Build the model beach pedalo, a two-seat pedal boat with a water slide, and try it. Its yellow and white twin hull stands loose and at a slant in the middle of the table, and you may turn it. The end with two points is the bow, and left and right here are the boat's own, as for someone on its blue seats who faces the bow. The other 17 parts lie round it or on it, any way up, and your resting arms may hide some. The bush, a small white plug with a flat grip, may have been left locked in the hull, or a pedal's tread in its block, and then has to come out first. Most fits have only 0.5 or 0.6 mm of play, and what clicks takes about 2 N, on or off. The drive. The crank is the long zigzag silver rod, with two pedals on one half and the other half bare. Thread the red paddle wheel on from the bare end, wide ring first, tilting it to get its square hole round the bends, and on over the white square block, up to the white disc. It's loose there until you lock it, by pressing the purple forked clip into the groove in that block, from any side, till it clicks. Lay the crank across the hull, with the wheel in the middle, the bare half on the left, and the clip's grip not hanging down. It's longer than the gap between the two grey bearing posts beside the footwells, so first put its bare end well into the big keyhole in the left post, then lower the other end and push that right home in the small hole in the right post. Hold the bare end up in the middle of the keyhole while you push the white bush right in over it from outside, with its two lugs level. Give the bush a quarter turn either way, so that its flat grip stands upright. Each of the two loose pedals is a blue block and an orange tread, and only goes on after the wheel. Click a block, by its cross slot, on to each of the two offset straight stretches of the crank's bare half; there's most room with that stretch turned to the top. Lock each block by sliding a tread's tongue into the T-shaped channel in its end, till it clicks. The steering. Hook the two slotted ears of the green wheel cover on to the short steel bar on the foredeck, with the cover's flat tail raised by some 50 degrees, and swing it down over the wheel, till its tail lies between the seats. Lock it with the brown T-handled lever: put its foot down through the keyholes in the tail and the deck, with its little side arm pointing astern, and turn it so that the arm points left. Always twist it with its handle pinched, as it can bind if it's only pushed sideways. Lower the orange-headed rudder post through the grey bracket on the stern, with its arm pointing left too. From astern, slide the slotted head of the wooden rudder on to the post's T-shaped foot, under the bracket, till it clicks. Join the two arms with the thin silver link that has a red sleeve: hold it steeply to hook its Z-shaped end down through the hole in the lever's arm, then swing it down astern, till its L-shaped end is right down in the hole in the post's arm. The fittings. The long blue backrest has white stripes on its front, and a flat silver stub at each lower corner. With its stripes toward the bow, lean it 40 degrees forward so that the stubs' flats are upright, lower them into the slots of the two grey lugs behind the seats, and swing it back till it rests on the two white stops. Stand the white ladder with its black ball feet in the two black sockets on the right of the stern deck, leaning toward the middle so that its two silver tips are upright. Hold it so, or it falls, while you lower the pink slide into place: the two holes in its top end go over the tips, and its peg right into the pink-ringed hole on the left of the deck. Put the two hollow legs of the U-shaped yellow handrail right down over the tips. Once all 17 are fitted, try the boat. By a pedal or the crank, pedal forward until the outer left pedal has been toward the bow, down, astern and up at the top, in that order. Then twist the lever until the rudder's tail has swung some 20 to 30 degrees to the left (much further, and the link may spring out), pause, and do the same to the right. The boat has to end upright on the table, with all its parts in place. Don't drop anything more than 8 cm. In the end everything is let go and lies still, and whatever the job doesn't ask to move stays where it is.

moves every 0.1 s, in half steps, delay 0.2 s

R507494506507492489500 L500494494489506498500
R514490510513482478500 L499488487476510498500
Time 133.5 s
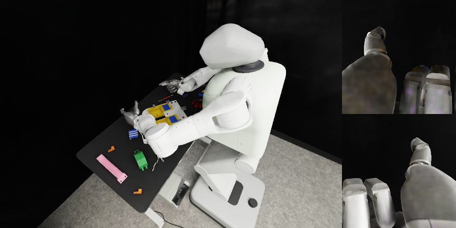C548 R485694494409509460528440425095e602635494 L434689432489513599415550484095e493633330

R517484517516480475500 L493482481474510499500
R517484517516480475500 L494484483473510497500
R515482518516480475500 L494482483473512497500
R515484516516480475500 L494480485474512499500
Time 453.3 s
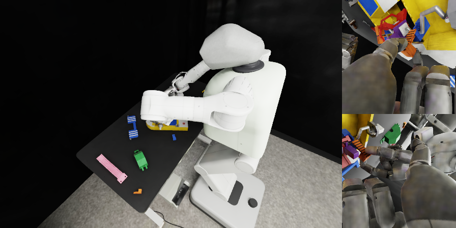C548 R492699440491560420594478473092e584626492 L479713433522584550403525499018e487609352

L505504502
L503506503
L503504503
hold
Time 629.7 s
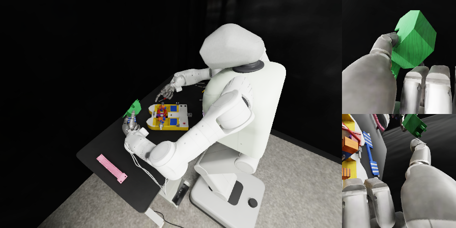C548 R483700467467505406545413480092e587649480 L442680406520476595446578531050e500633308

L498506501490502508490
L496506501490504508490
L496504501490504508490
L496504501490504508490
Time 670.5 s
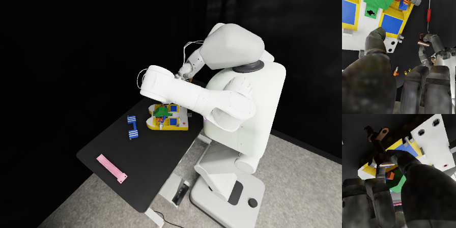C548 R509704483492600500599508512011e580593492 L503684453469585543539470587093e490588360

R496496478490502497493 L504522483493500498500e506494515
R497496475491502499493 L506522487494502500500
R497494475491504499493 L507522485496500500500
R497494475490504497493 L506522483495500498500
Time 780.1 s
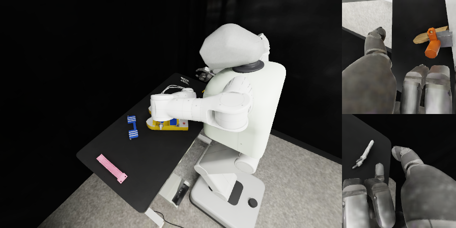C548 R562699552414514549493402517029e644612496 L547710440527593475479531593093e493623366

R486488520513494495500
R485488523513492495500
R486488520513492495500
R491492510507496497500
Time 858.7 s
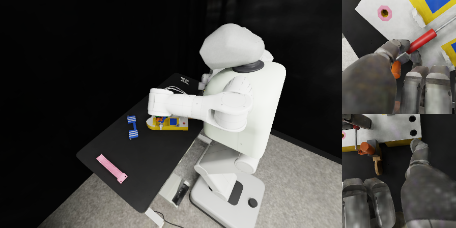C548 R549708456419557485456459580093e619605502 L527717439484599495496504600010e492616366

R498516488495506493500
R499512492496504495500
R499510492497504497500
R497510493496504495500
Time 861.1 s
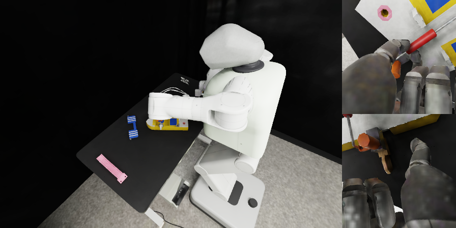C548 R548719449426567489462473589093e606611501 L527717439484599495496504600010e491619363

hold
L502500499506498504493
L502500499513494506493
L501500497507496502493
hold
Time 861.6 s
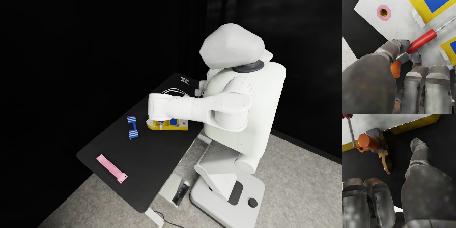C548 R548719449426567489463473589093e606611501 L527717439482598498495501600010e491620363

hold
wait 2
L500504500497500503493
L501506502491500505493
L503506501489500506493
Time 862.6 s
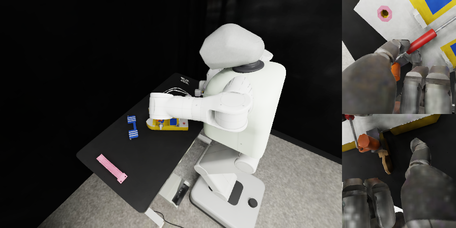C548 R548719449426567489463473589093e606611501 L527718439478597495494504600010e492620365

hold
L502504499497500503493
L502506499496500506493
hold
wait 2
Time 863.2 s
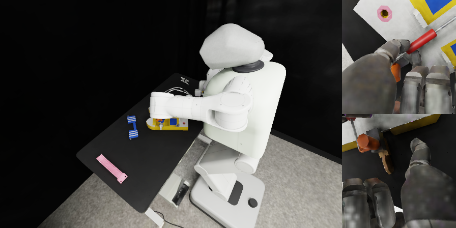C548 R548719449426567489463473589093e606611501 L527718439475597493493505600010e493621366

hold
L499504498494500502493
L499506498491500505493
L502504499495500504493
hold
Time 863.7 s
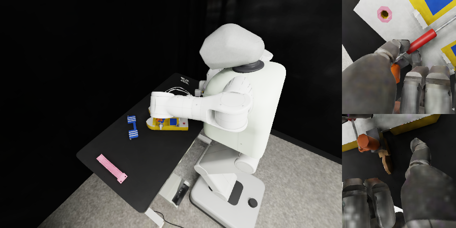C548 R548719449426567489463473589093e606611501 L527719439473596490493508599010e493621367

hold
hold
hold
L500500500500500500523
L500500500500500500523
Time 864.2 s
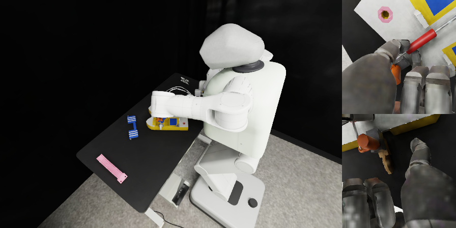C548 R548719449426567489463473589093e606611501 L527719439473596490493509599010e494621368

L500500500500500500516
hold
hold
hold
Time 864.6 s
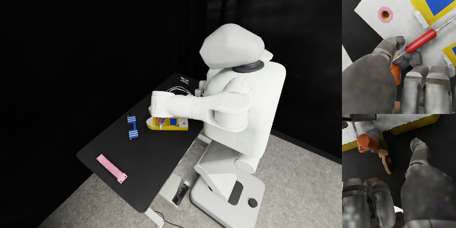C548 R548719449426567489463473589093e606611501 L527719439473596490493509599027e494621368

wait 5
L503488501
L505476502
L503480501
L503480501
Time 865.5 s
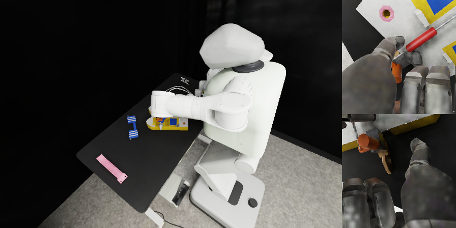C548 R548719449426567489463473589093e606611501 L528718439473596490493509599027e493620368

L503474503
L501480504e495506487
L503480501e496510484
L506478498
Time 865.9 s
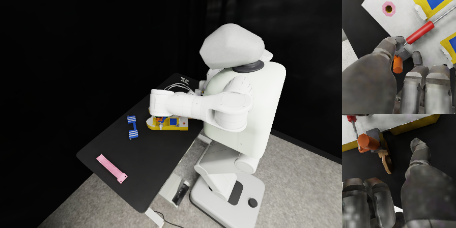C548 R548719449426567489463473589093e606611501 L529712440473596490493509599027e493618367

L503480501
L501492502
hold
hold
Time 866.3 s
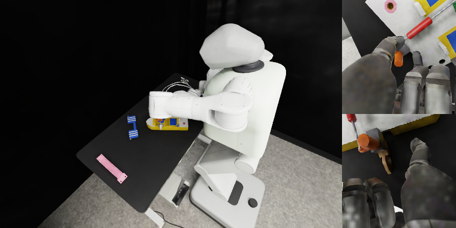C548 R548719449426567489463473589093e606611501 L530709439473596490493509599027e492618365

hold
L489496493500496500508
L479494489502492499508
L475494486502492499505
L475494486504492499500
L475492486504492499500e490510463
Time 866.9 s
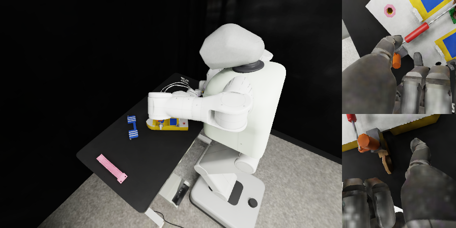C548 R548719449426567489463473589093e606611501 L526708437474596489489508599035e491618362

L475492486504492499500e492512462
L477496483502492499500
L478494487502492499500
L476494488504492499500
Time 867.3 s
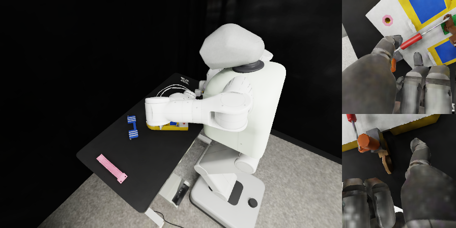C548 R548719449426567489463473589093e606611501 L521707434475596490483506598035e489619355

L476494488504490499500e497510463
L475494486504490499500e497514463
L477496483502492499500
L475494486502492499500
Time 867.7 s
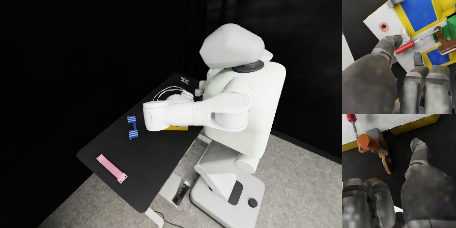C548 R548719449426567489463473589093e606611501 L516706431477597490477504597035e488619349

L476492488504492499500
L476492488504490499500e499510464
L476494488504492499500e502514465
L477498485504492499500
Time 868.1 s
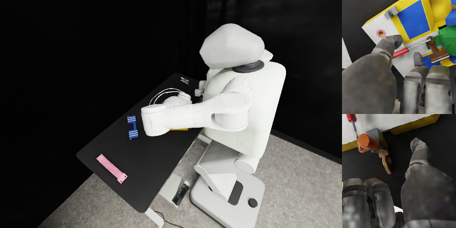C548 R548719449426567489463473589093e606611501 L511704429478597491471502596035e487619343

L476496488504490499500
L474494488504490499500
L474494488504490499500
L474496488504490499500e506510470
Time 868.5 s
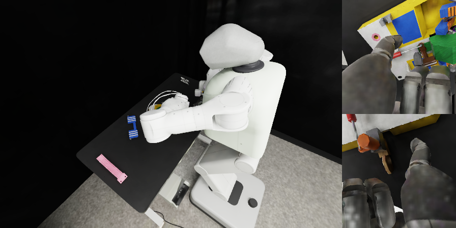C548 R548719449426567489463473589093e606611501 L507704426479598492466501594035e488621337

L476496488504490499500e507514467
L477498483502490499500
L481496488502492499500
L480498493504492499500
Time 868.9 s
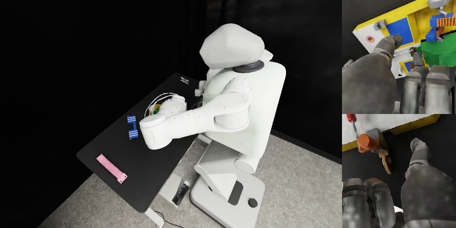C548 R548719449426567489463473589093e606611501 L501702423481598493458498591035e488622331

L476500492504490499500
L471500492504488499500
L473500491506486498500e510516475
L473500491506486498500e510518475
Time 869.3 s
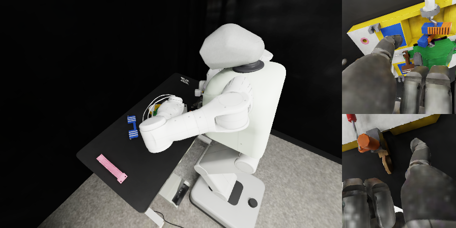C548 R548719449426567489463473589093e606611501 L496702422482598494452497587035e489622328

L474504488503488497500
L474502493504488499500
L474502495504486499500
L473502495506486498500
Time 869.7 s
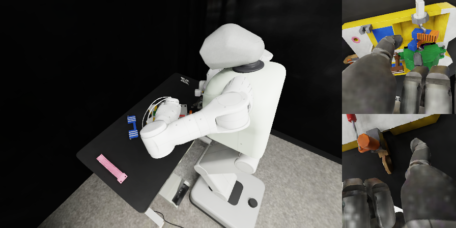C548 R548719449426567489463473589093e606611501 L490702420484599495443495582035e490624324

L472504494506486498500e509516484
L472504494504486499500e511518483
L483504494502492499500
L483504496504490499500
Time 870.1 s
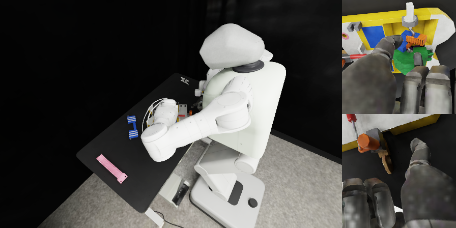C548 R548719449426567489463473589093e606611501 L485703419486599497435493576035e492625322

L477504496506486498500
L473504495506486498500
L473504495506486498500
L472504494504486499500e509516490
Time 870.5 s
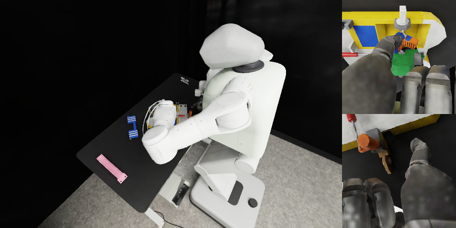C548 R548719449426567489463473589093e606611501 L481704418487599499430491570035e492627320

L481502496502492499500e510518492
L485506495503492497500
L477504496506488498500
L473504495504486499500
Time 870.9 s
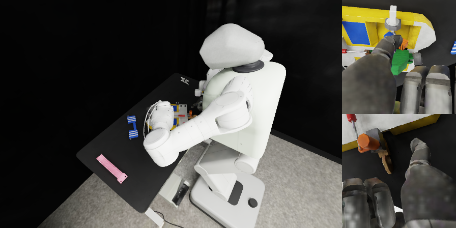C548 R548719449426567489463473589093e606611501 L476704417489599501423491563035e494629319

L473504495504486499500
L473504495506486498500
L484502497504490499500
L484502497504490499500e509518495
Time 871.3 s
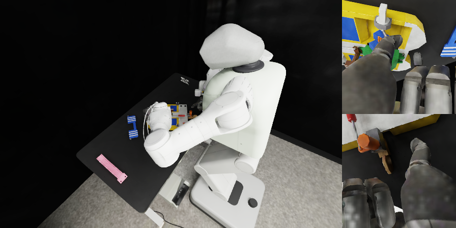C548 R548719449426567489463473589093e606611501 L470705416490599503418490556035e494630318

L477504496506488498500e511520494
L476508492504486499500
L473504495504486499500
L473504497506486498500
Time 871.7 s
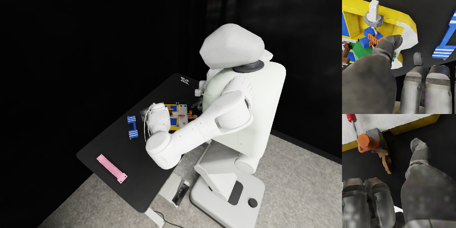C548 R548719449426567489463473589093e606611501 L465706415490599505412489547035e496633318

L484502497504492499500
L484502497504492499500
L475504497504488499500e509518501
L473504497506486498500e510520503
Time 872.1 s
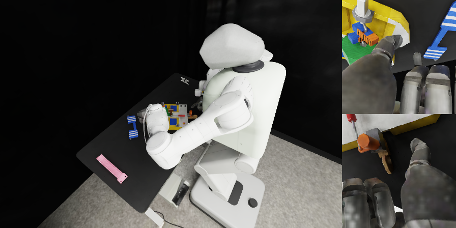C548 R548719449426567489463473589093e606611501 L461707414491599507409489540035e496634318

L477508496506486498500
L473506497506486498500
L485502499502492499500
L485504499502490499500e522536502
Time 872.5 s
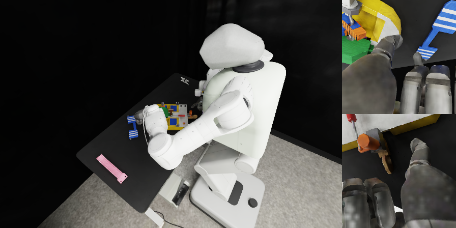C548 R548719449426567489463473589093e606611501 L455708413492599510405489529035e498638319

L480512499505486496500
L478514500505484496500
L475508501506484498500
L485514499505488496500
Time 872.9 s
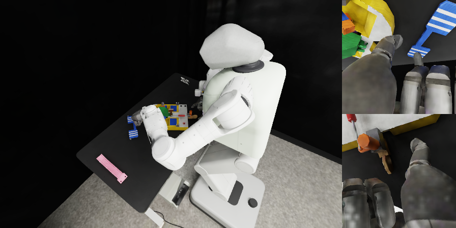C548 R548719449426567489463473589093e606611501 L451708413491599512403489521035e501643320

L482512503506488498500
L479512508506484498500
L480516510506484498500e534546534
L482518509505484496500
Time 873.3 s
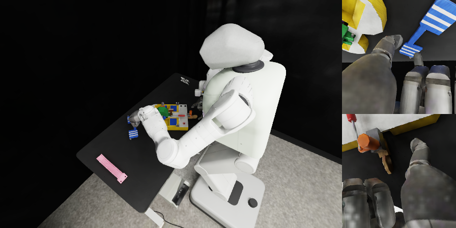C548 R548719449426567489463473589093e606611501 L445710414491598515401490509035e507651324

L488512507504488499500
L489514511504490499500
L488518513506488498500
L486514514506486498500
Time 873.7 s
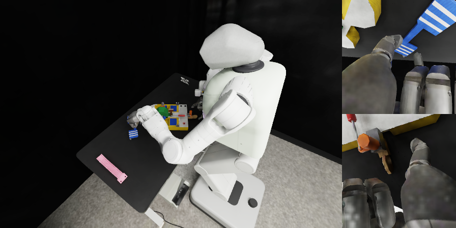C548 R548719449426567489463473589093e606611501 L442713415491598517400491500035e511657330

L490514512506488498500
L492514514504490499500
L489512511502490499500
L495508508504494499500
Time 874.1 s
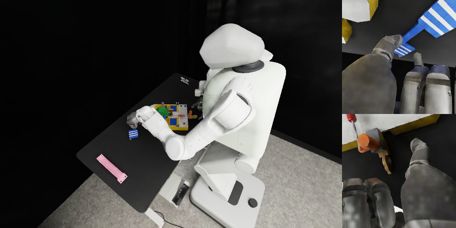C548 R548719449426567489463473589093e606611501 L439717417491598519401493490035e514661336

L495506508504496499500
L494508507502494499500
L495506508502494499500e513508523
L495506508502494499500
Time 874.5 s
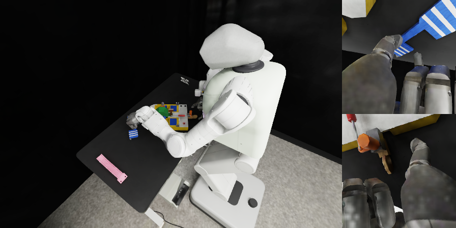C548 R548719449426567489463473589093e606611501 L437719419491597521401494484035e516662341

L497508508502494499500
L494504507
L496504506502496499500
L495504504
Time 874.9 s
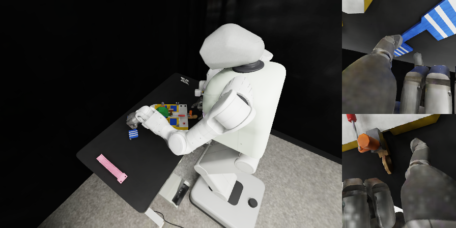C548 R548719449426567489463473589093e606611501 L436720420491597521402495481035e517663345

L495504504502496499500
L496502506
L496502506503496501500
L495504504
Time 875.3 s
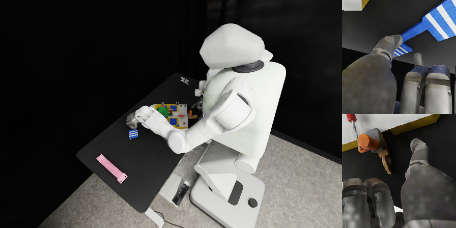C548 R548719449426567489463473589093e606611501 L435721421491597522402495478035e517662347

L497504503502496499500
L497502503
L496504506502496499500
L495504504
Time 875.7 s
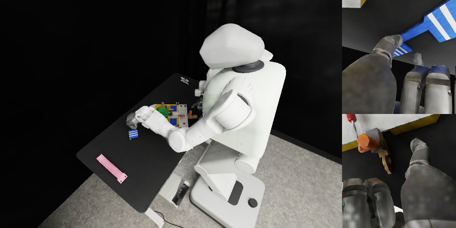C548 R548719449426567489463473589093e606611501 L435722421490597523403496476035e517662348

L496502506501496502500
L497502503
hold
hold
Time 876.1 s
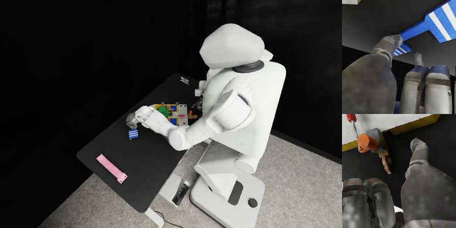C548 R548719449426567489463473589093e606611501 L434723422489597523404496473035e518662351

hold
hold
L499508503502500499489
L498514505501500497489
L498514505501500497495
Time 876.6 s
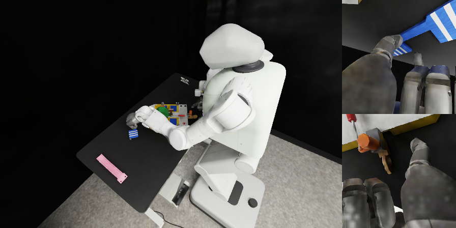C548 R548719449426567489463473589093e606611501 L434724422489597523404496473032e518662351

L498512505
L500512504
L500510506
L498510505
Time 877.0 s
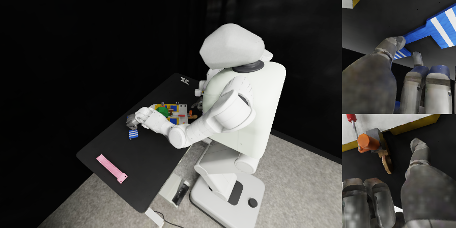C548 R548719449426567489463473589093e606611501 L434727423491597524404497473026e517661353

L497510503
L499508503502502499500
L500506504e489492500
L499504503
